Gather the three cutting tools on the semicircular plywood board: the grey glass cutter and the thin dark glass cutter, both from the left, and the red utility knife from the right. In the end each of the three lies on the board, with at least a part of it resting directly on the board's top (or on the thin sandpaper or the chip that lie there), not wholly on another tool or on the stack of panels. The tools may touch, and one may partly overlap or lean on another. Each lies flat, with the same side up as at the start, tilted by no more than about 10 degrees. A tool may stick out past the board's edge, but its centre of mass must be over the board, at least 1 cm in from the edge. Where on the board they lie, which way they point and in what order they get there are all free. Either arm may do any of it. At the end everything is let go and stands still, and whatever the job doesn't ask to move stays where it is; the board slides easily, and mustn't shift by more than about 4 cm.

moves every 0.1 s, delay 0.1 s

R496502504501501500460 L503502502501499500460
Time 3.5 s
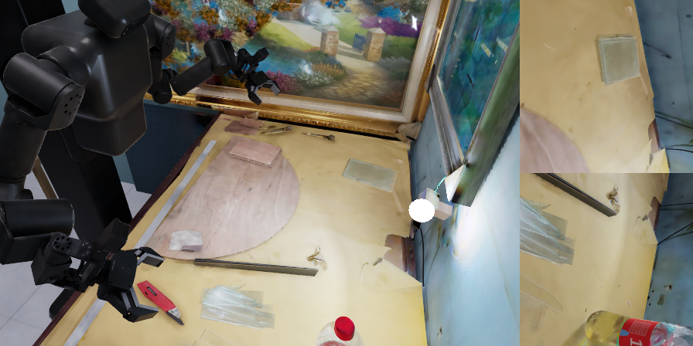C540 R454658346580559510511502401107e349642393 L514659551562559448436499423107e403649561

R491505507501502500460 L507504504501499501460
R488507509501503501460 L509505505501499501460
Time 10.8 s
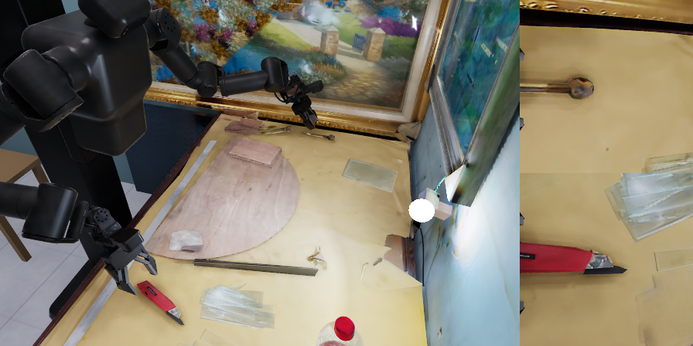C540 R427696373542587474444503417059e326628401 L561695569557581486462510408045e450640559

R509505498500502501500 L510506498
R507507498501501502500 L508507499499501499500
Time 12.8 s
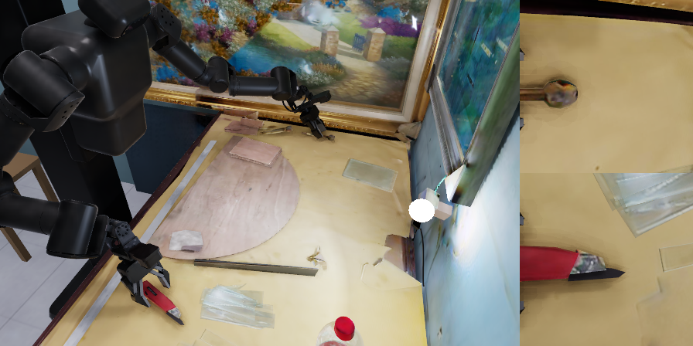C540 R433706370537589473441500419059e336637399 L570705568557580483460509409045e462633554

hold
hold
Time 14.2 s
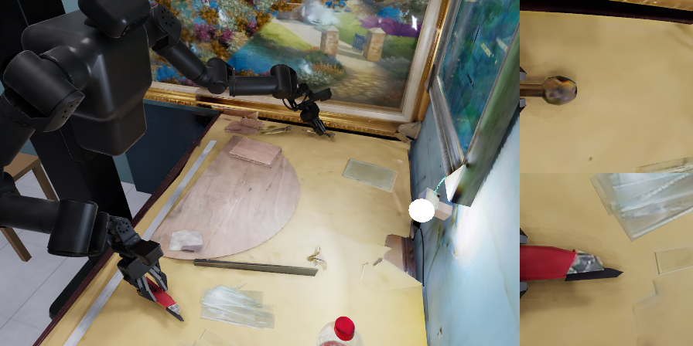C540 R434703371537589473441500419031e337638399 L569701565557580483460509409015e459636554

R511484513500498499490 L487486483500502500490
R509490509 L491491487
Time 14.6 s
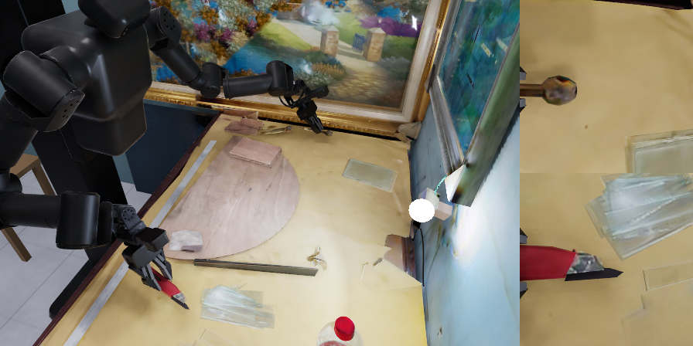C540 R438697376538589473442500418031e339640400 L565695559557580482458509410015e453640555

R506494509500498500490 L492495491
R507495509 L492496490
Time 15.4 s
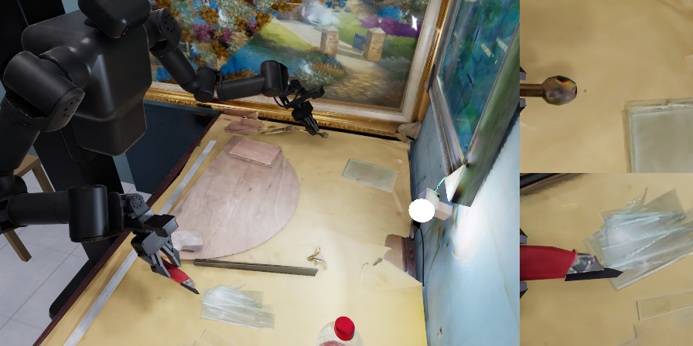C540 R442694383539588475446500416031e342642400 L559692550556580479454509412015e447644554

R508496511500498499490 L491498488500502500490
R508497511501497499490 L491497488
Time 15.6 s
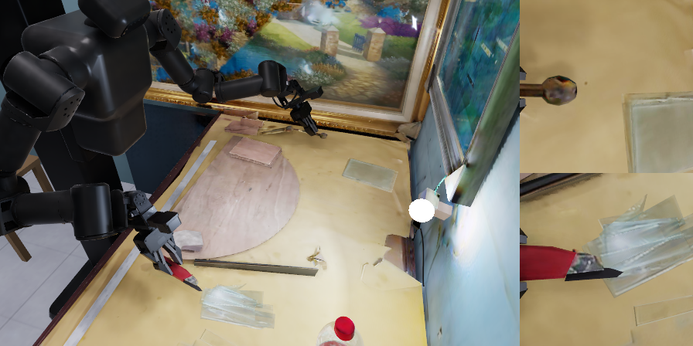C540 R443693384539588475447499415031e343642400 L557691549556580479454509412015e446644554

R507497509 L492498489
R507497509 L492499489500502500490
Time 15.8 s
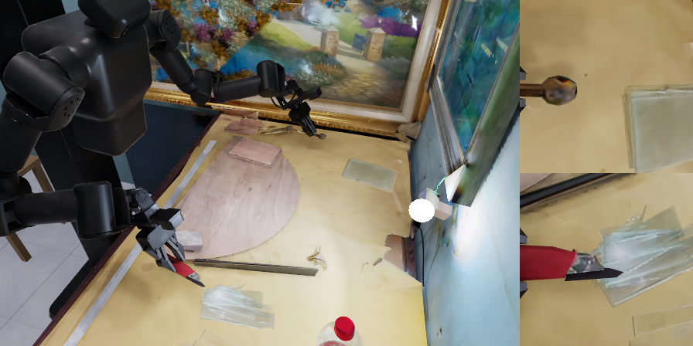C540 R445693386540588476449500414031e344643400 L556691547556580479453509412015e445645554

R507498510500498500490 L491499489
R508498512e505502496 L491498488
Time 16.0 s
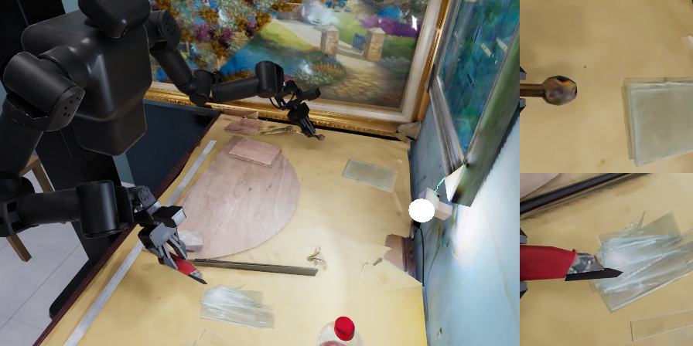C540 R446692388541588476449500414031e346644400 L554690544555580478452509413015e444646553

R508497511500498499490e505501496 L491498487500502500490
R507498509 L492499489
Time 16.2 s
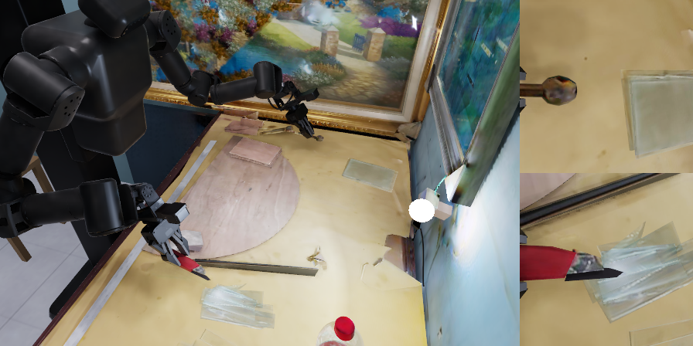C540 R447692391541588477451500413031e347644400 L552690541555580477451509413015e442647553

R506498508500498500490 L491500489
R507498509 L491499488500501501490
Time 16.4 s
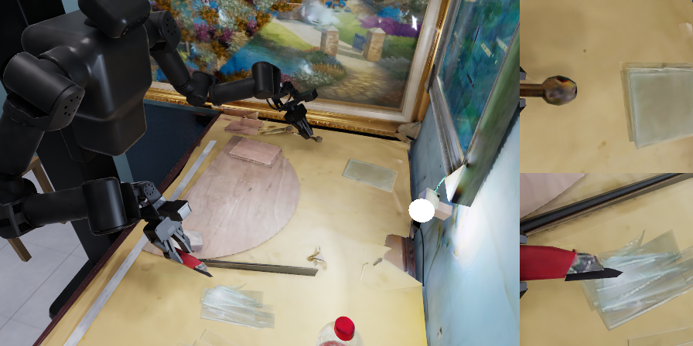C540 R449692392542588477452500412031e348645399 L551690539555580477450509414015e441647553

R508498511500498499490 L491499487500502500490
R508499512 L492499488
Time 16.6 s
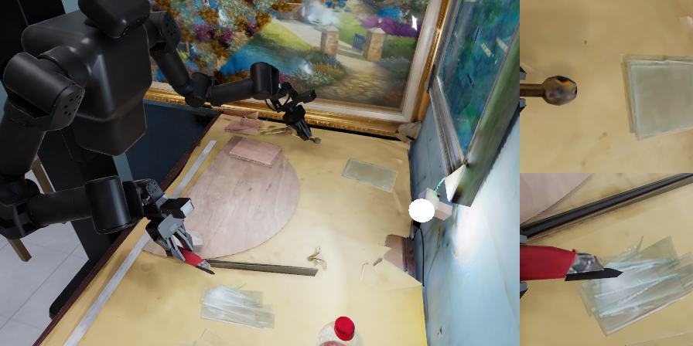C540 R450691394542588478453500412031e349646400 L549689537554581477449509414015e440648552

R507499510500498500490 L492500489500502500490
R507499509e507502497 L492500489
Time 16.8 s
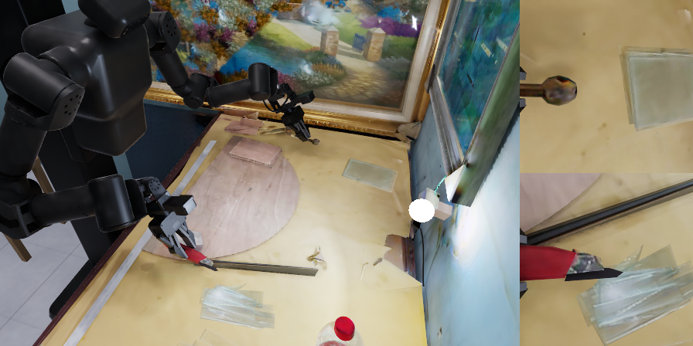C540 R451691396542588478454500411031e350646400 L548689535555580476449509415015e439649552

R507499509500498500490e507502497 L491500489
R507499510 L490500488500502500490
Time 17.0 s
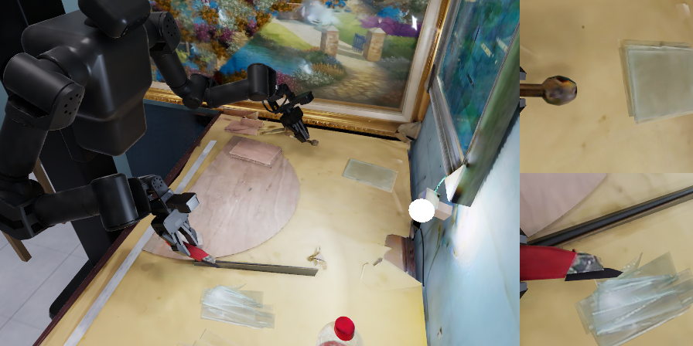C540 R452691398542588479455500411031e352647400 L546689532554580476448509415015e437649551

R508499510500498499490 L491500488
R507499510 L492500489
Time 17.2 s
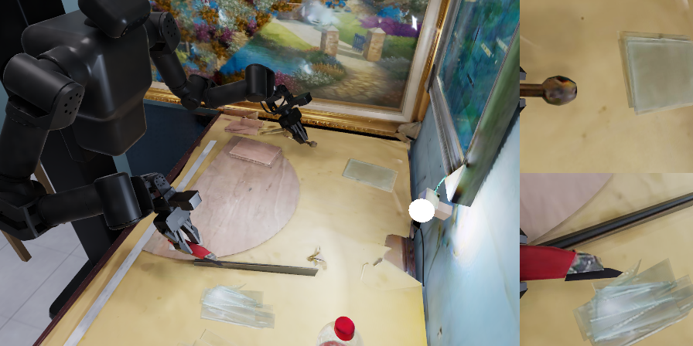C540 R454691400543588479456500410031e353647400 L544689530554580475447510416015e436650551

R506499510500498500490 L492500488500502501490
R507500510 L491500488
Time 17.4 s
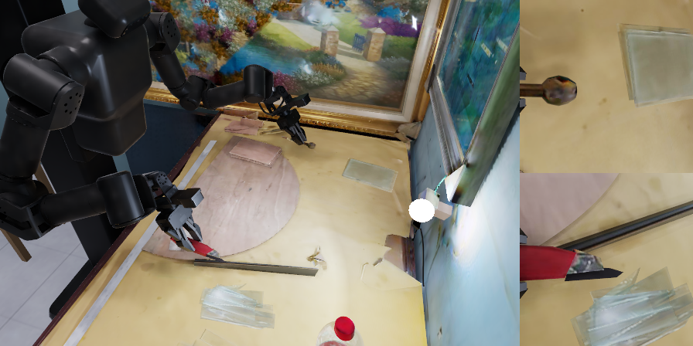C540 R455691401544588480457500410031e354648400 L543689528554580475446510416015e435650550

R508500511500498500490 L491500488
R508500511500498500490e508502497 L491501488500502500490
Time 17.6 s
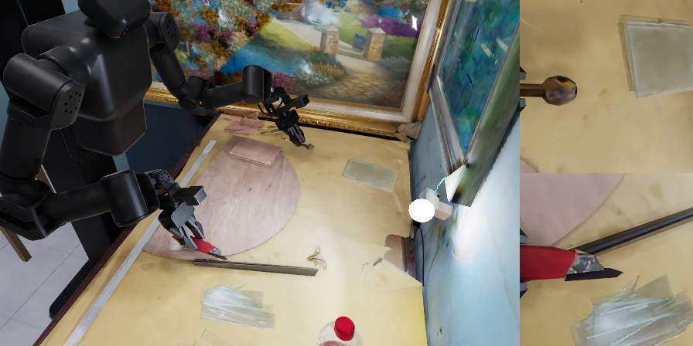C540 R456691404543588480459500409031e356649401 L541689525553581474445509417015e435651550

R507500509e507501496 L492501489
R507500509500498500490 L491501490
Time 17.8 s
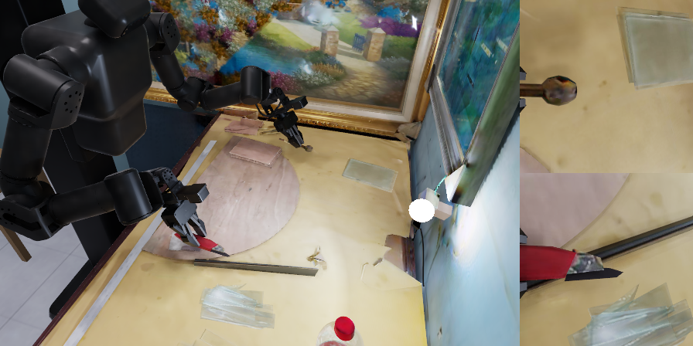C540 R458691406544588481460500409031e358649401 L539689523553581473444509418015e434651549

R507500509500497500490 L491501488500501500490
R507500510 L491501487
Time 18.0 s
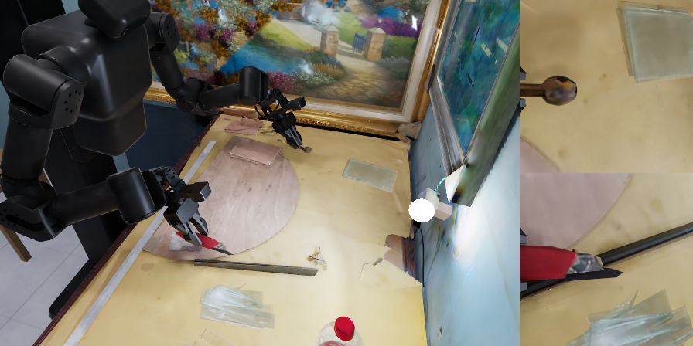C540 R459691407544588481461500408031e359650400 L538689521553581473444509418015e433652549

R507500511500498500490 L491501488500502500490
R507500510 L492501489
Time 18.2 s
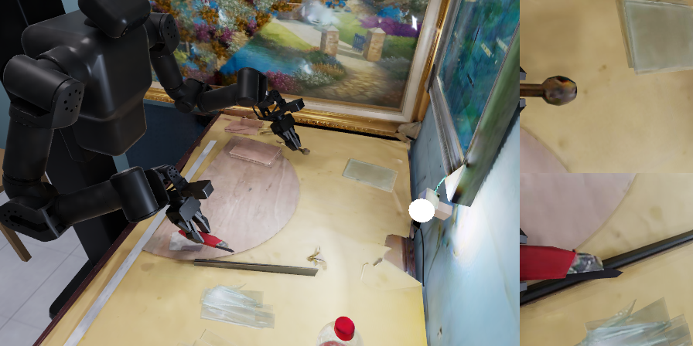C540 R460691409544588482462500407031e361650401 L536689518552581473443509419015e431652548

R507500509500498500490 L491502490
R507501510 L491502488500502500490
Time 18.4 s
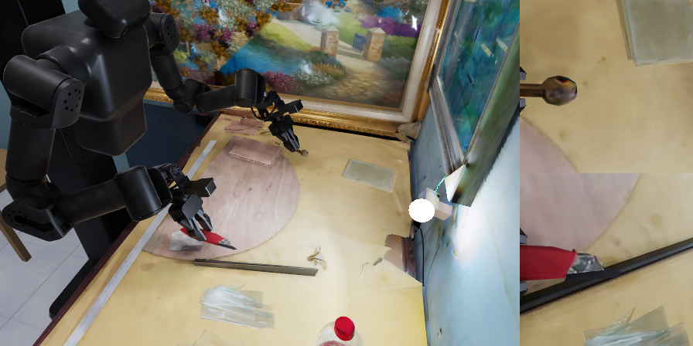C540 R461691411544588483464500407031e362651401 L534690516552581472442509419015e430652548

R508501510500498500490 L490502487
R508501511e508501497 L491501488
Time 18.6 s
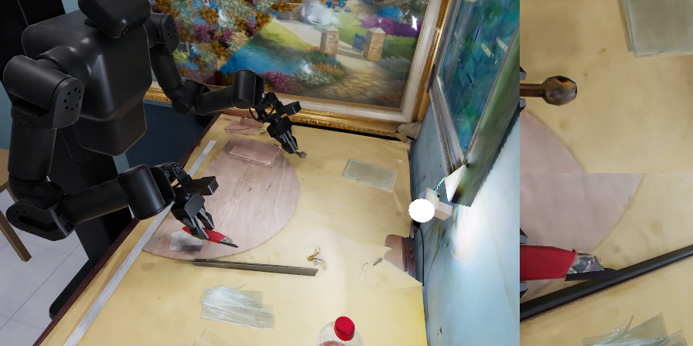C540 R462692413544588483464500407031e363651402 L533690514552581472441509420015e430653547

R507501508500498499490e507501496 L492501489500502500490
R506501509 L492502489
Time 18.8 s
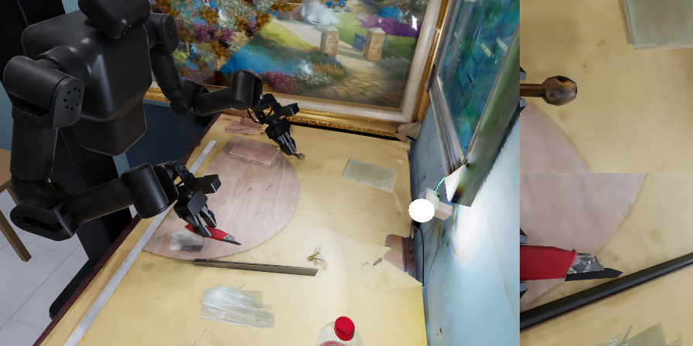C540 R464692415544588484465500406031e365652402 L531690512552581471441510420015e428653546

R506502509500498500490 L491503489
R507502511 L490503487500502500490
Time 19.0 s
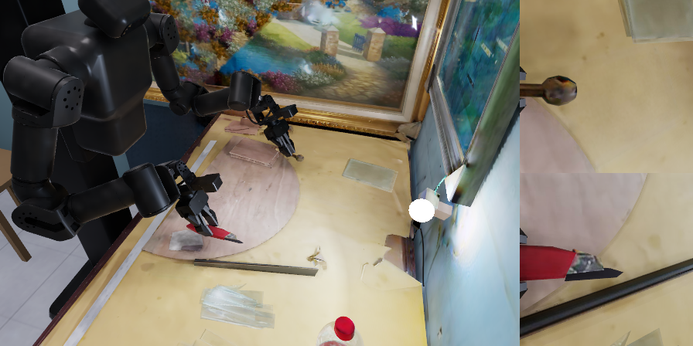C540 R465692417545588484467500406031e366652402 L530690509552581471440510421015e427654546

R508501510500498500490 L490503488
R507501509e510501497 L492502490
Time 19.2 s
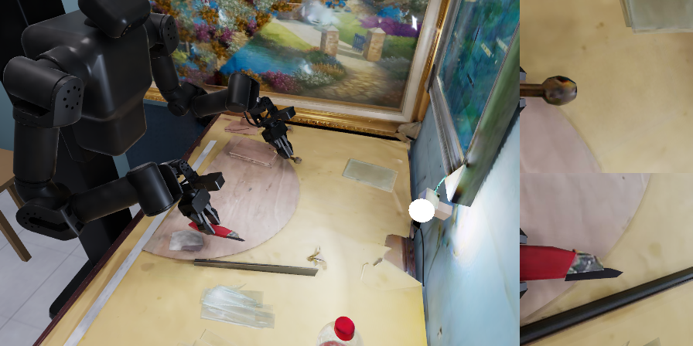C540 R466693419545588485468500405031e368653402 L528691507551581470439510422015e426654545

R507502508500498500490e509501496 L492503489499502500490
R506503509 L492503488
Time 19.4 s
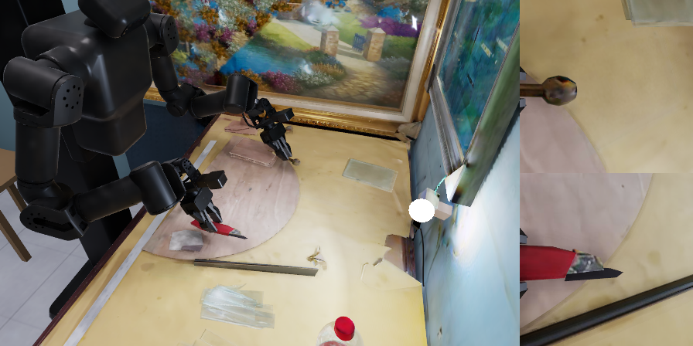C540 R468693421545588486469500405031e370653402 L526691505551580470438510422015e425654544

R507502510500498500490 L491504488
R507502511 L490503487500502501490
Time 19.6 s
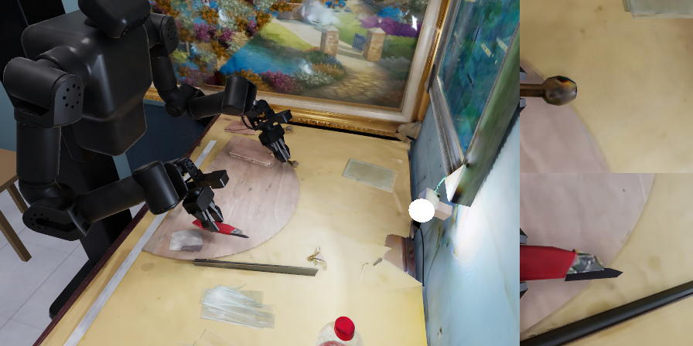C540 R469694422545588486471500404031e371653402 L525692502551580469437510423015e424655543

R507502509500498500490 L491503490e498500503
R507503510e510500497 L492504490
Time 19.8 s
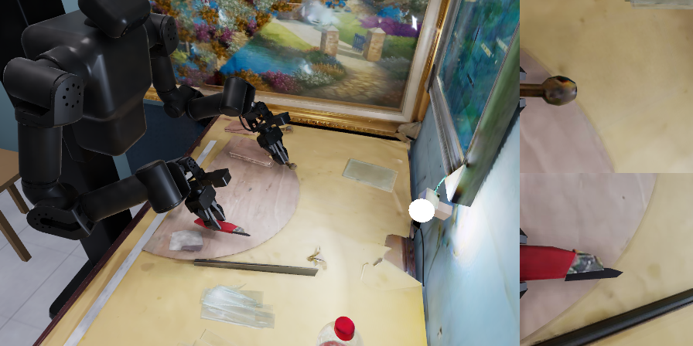C540 R470695424545588487472500404031e373653403 L523693500550581468436509423015e423655543

R507504509500498500490e510500495 L492505490500502500490
R507504509 L491505488
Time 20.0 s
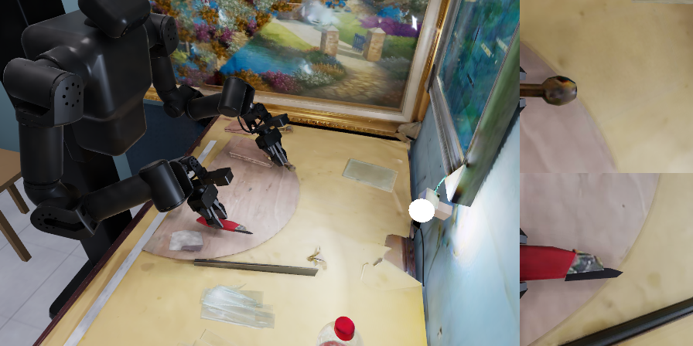C540 R471695426545588488472501404031e374653403 L522693499550581468436509424015e423655543

R507504509500498501490 L491505488500502500490
R507503509 L492504489
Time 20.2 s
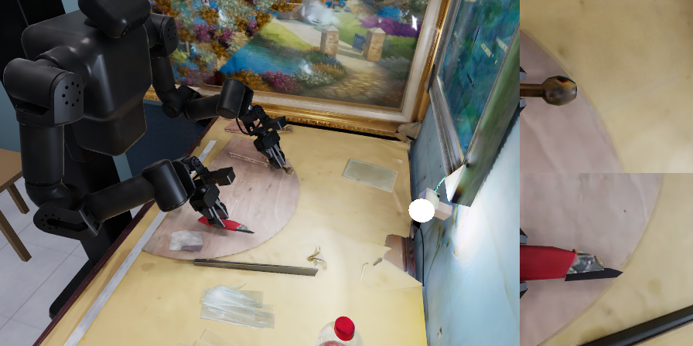C540 R472696427545588488474500403031e375653402 L520694496549581467435509424015e422655543

R506504507500498500490 L493505491
R505505507e506499495 L494506492499501499490
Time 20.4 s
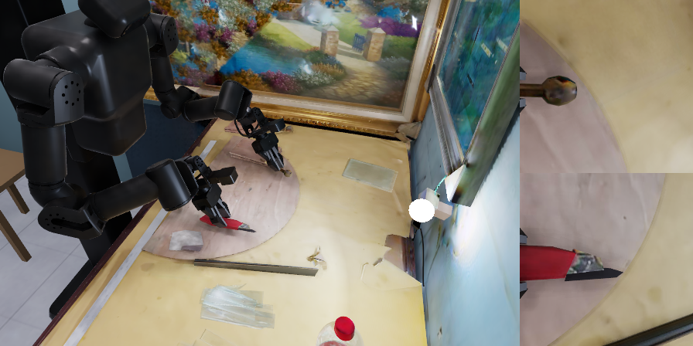C540 R473697430545589489475500403031e378654403 L518696494549581467434509425015e420656542

R504505506 L494507492499502500490e497500504
R504505505500498500490 L493507494e500499506
